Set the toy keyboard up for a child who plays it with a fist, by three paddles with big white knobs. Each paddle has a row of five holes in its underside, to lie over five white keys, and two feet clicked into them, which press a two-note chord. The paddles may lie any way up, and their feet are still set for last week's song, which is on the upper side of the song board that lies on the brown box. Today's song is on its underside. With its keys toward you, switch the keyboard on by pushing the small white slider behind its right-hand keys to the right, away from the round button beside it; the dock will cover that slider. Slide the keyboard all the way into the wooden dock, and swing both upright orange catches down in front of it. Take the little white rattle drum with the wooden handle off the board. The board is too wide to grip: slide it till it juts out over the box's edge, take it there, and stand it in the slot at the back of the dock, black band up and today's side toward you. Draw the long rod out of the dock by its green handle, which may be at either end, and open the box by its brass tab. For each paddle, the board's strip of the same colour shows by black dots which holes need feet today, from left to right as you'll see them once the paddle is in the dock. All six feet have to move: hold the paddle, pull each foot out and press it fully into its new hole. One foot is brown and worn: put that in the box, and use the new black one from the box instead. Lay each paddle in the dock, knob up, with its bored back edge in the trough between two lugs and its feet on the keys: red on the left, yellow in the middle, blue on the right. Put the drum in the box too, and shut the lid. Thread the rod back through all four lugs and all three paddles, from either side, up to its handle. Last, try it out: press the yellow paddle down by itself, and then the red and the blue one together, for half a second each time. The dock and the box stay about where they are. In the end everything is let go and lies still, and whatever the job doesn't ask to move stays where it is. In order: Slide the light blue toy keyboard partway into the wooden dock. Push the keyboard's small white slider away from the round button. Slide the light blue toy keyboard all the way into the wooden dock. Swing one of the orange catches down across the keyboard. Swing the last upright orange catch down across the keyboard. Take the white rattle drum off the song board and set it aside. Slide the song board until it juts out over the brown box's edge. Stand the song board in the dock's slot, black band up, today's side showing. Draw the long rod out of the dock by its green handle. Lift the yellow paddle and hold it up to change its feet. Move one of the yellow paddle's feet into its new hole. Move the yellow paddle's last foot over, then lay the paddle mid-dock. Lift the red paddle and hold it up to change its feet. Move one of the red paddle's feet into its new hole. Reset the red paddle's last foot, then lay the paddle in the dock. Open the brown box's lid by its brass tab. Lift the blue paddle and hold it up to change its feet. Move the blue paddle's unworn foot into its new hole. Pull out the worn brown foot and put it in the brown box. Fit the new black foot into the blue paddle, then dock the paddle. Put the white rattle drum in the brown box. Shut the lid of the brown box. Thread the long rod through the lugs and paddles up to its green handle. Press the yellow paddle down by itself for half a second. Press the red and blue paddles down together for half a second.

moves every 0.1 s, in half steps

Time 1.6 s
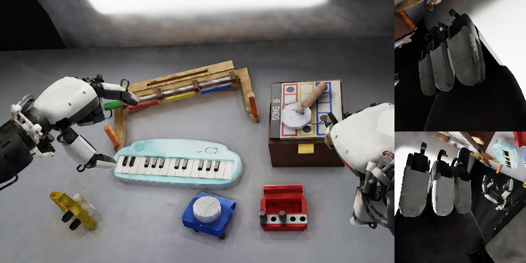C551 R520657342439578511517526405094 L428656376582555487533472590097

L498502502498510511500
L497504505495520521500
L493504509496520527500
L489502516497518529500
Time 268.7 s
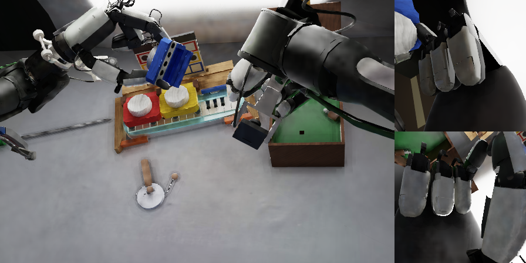C551 R483638373422529555441437449010 L454626385579511439554442561042

R477474494510510535494
R477474494512510534494
R475474494512510534494
R474474492512510533494
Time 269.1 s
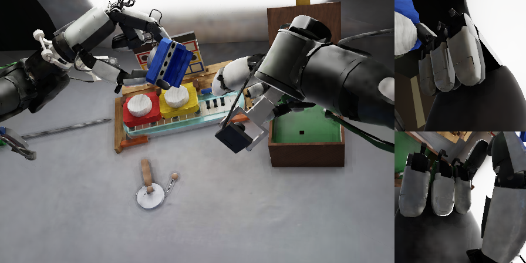C551 R478633373423505564453428449010 L454626385579510439554442561042

R474474492512510533494
R474476492511508531494
R479480493508504525494
R483484495507504519494
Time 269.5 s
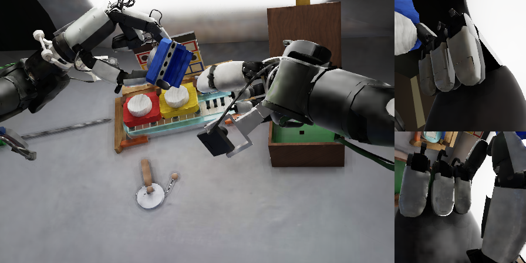C551 R473629372428487568464423448010 L454626385579510439554442561042

R489490498506502511494
R491492495504500510494
R489490498504504511494
R489488498506504513494
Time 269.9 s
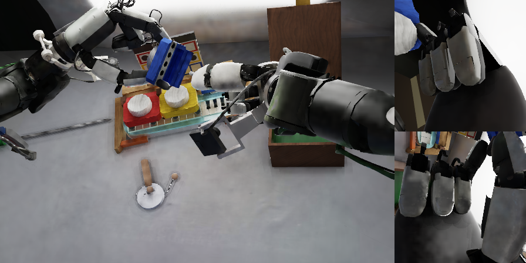C551 R471627372433477570471421446010 L454626385579510439554442561042

R485488496506502513494
R487488496504502513494
R491492497503500506494
R495496497
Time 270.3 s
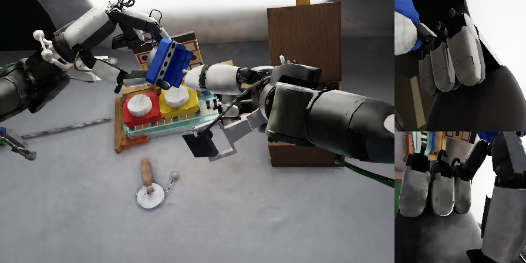C551 R470626371436471571475420445010 L454626385579510439554442561042

hold
hold
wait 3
R491498508500498500494
R482498511500494500494
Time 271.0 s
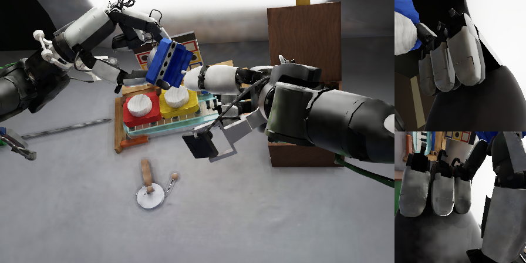C551 R469626371434472570475421444010 L454626385579510439554442561042

R480498516
R482498511
R483498509500496500494
R486498511
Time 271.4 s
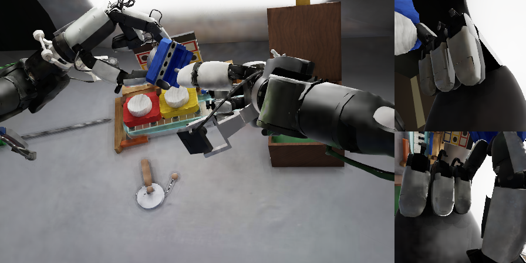C551 R466626373432472568476421444010 L454626385579510439554442561042

R486498515498498500494
R484498513498496498494
R488496510
R493496507
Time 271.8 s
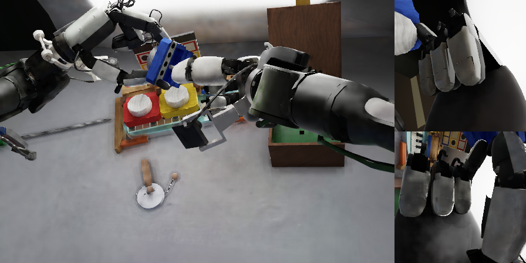C551 R464625375431473567477421444010 L454626385579510439554442561042

R497500505
hold
hold
hold
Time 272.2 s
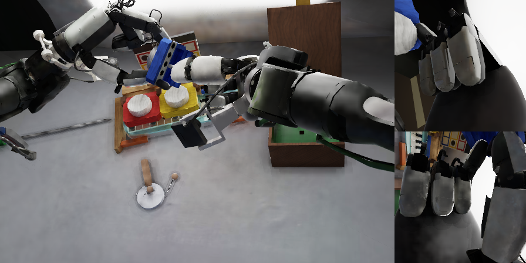C551 R464625375431473567477420444010 L454626385579510439554442561042

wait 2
R495498505
R489496508
R480496512
R476496514
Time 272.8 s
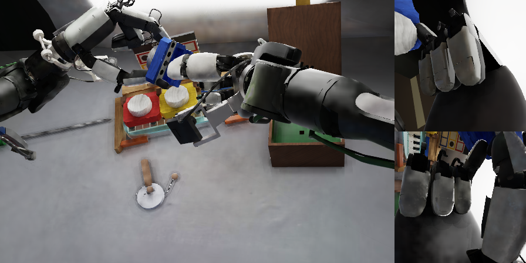C551 R462625377431473568476420444010 L453626386579511440554442561042

R476498514
R476496512 L503498495
R479498510 L503500495
R485498507 L503500495
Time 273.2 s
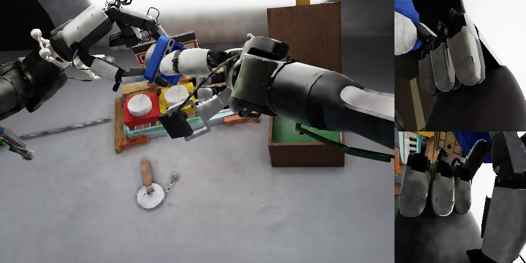C551 R460625380431474568476421444010 L453626387580511441553442562042

R488498502 L505498493
R490498500 L507498491
R495498497 L507498491
R501498494 L505498493
R507500493 L505498493
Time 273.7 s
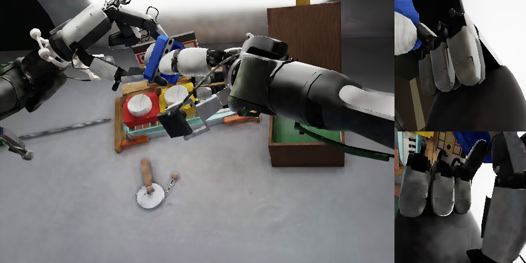C551 R460625379431473567476421444010 L452626387580511441553442562042

R511500492 L505498493
R507500495 L504500497
R504502497
hold
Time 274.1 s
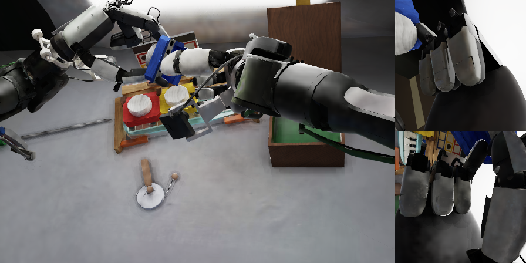C551 R460625379431473567476421444010 L453626386580510440553442561042

hold
R492500503
R485500509
R480500512
R476498512
R479496508 L503498493
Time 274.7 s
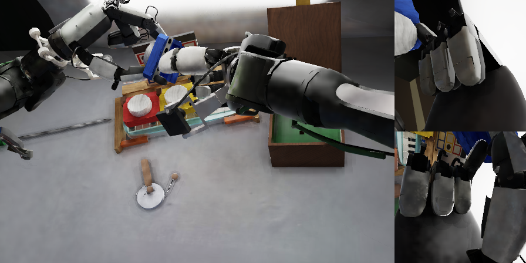C551 R459625381432474568475420445010 L452626388581512443553442562042

R484496503 L507498491
R493498495 L508498486
R499498492 L510500486
R502498489 L510498486
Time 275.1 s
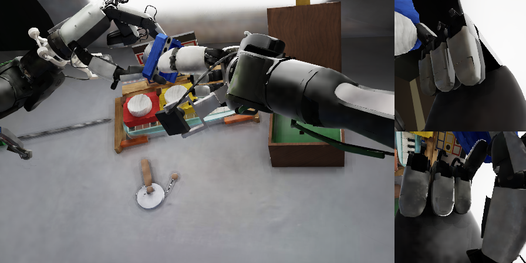C551 R459625380431474568475420445010 L452626388581512442553442562042

R507500491 L508500488
R509500490 L505500493
R509500490
R505500495
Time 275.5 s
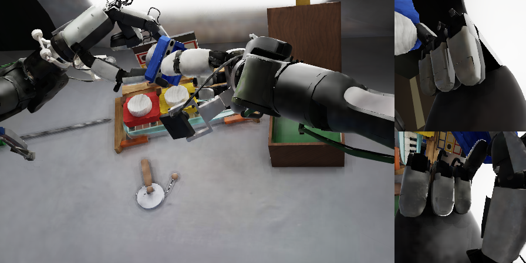C551 R460625379431473567476420444010 L453626386580510440553442561042

L498500502
L497500505
L497500505
L497500505
L497500505
L497500505
L497500505
L496500503
L496500503
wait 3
R500502500502500500525
R502502500502500500525
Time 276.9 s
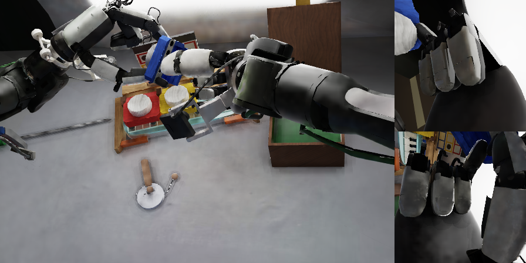C551 R460625379431472567477421444014 L454625385579510439554442560042

R502502500500500500517
R502502498500500498512 L496506513500494502490
R498500498500500500508 L496504513
R500500498500500500506 L496502511
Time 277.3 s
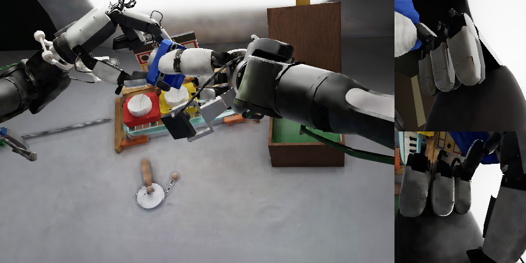C551 R461625379432473568477421444023 L454626384578510439555442560042

R500500498500500500505 L495500507
R500500500500500500505 L497500505
R500500500500500500505
R509500494500500500505
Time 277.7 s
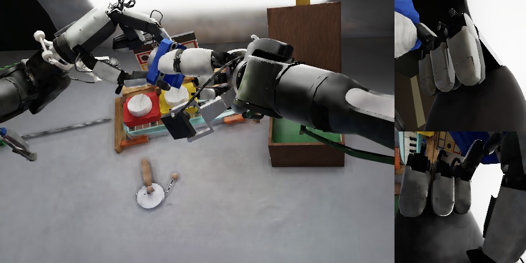C551 R461625379431473567477421444024 L454626385579510439554442561042

R516502489500500500505
R514502485500500500505
R520504488
R519504491
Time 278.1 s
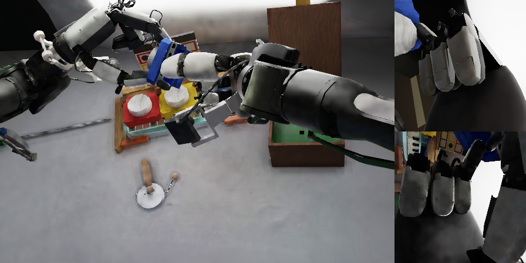C551 R462625376431472567477421444024 L454626385579510439554442561042

R517504491
R517502491
R513502492
R510502496
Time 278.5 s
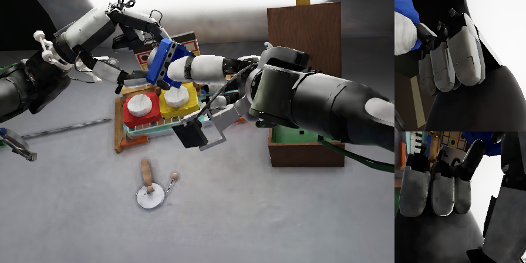C551 R465625375431473567477421444024 L454626385579510439554442561042

R504502497
hold
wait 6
R498498500497490494500
R496498499492480487500
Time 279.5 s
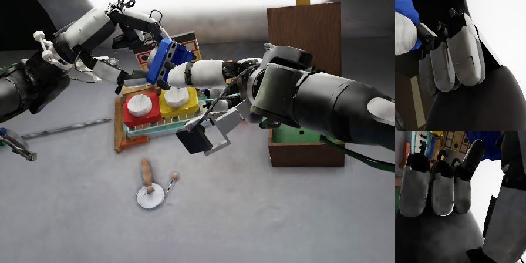C551 R464627373425477562477421443025 L454626385579510439554442561042

R501492508490482490500
R504490511490484490500
R499494508493490495473
R497492509496500501473
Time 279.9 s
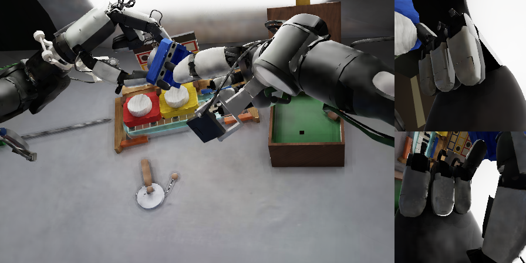C551 R466626374419485556477420445010 L454626385579510439554442561042

R496498503498500500485
R496498503
R496496503
R496496503
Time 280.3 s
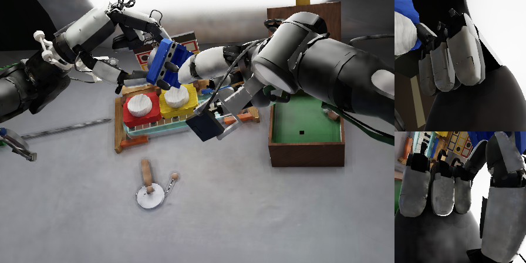C551 R465625374419485556477419446000 L454626385579510439554442561042

R493498505
R490498510
R486498513
R484496511
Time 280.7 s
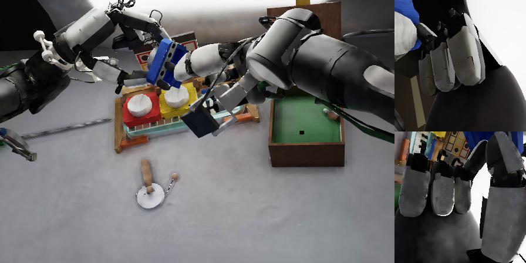C551 R464625376418486556477419446000 L454626385579510439554442561042

R482498511
R482498511
R487498508
R492496503
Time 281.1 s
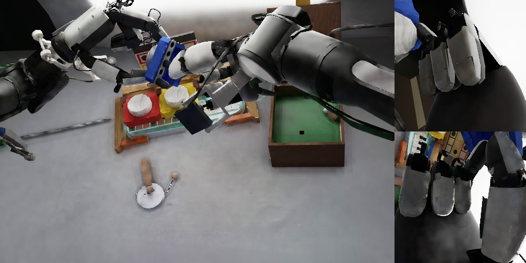C551 R462626377419486557476419446000 L453626386579511440554442561042

R503498495502500502514
R510498490502500502510
R514498487500500500506
R514502487
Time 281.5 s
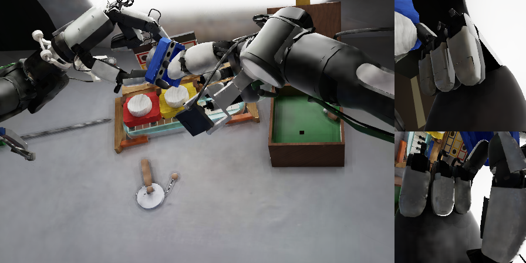C551 R462625376418485556477420445003 L453626385579511440554442561042

R516502489500500500505
R516502489500500500505
R516504489
R513504492
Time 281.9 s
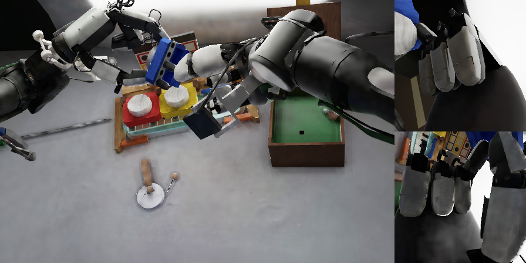C551 R465625375418485556477420445004 L454626385579511440554442561042

R507504495
R504502497
hold
hold
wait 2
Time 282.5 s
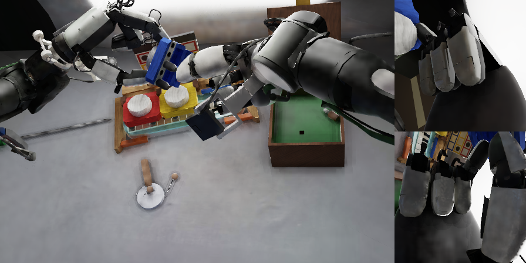C551 R466625374419486556477419445004 L454626385579511440554442561042

R502502498500500500525 L510494512510500512490
R500500498500500500525 L520488523522502523490
R519508479504492489520 L527482528528502524490
R537514457510482476513 L525482530528502522490
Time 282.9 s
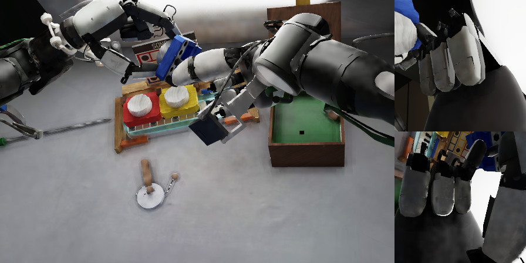C551 R466626372416487553477421444020 L458626387575527440563442552042

R552516447513480471509 L523494529528500524490
R558516446513480471506 L523500527528500524490
R555516444511480472505 L525508518526502524490
R554514446511480472505 L527512514528504524490
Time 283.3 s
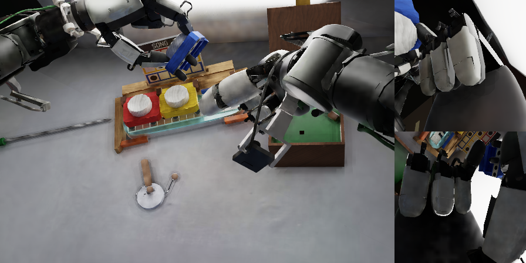C551 R477630360407504536471433432024 L461627393566554448575446539042

R552514447513480471505 L522520512528504524490
R552514447513480471505 L520524511526502524490
R551514443511480472500 L520532509526502524490
R551514445512480474500 L518534509526502524490
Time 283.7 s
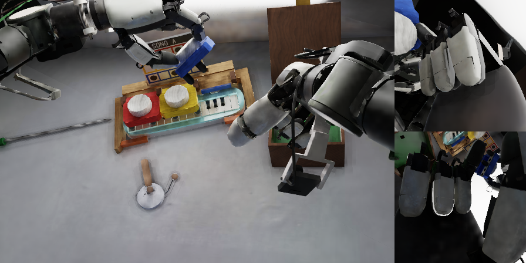C551 R486633349405521522470446421024 L464633396554574461584454528042

R533508466508488485500 L517538507526502524490
R514502489 L517540507527504526490
L517540505527504526490
L517540507526502524490
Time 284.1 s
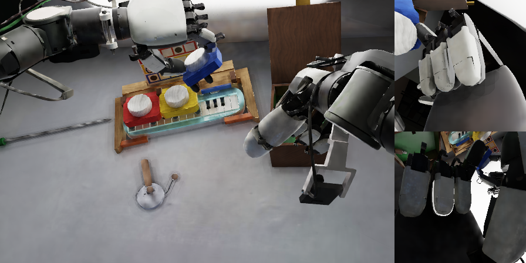C551 R490634346405525520470449420024 L466641398539589476592465518042

L517542505526502524490
L517544505527502526490
L512528500515502516490
L512524498512502512490
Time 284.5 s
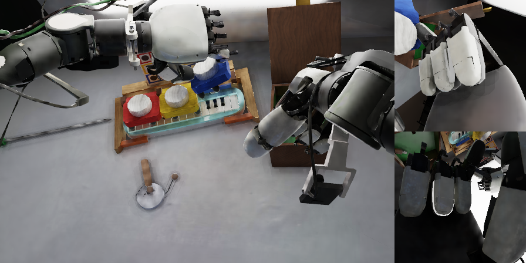C551 R490634346405525520470449419024 L469647399526596489596475513042

L511526502517502515490
L507530505517502517490
L506518501510502510490
L506516499505502505490
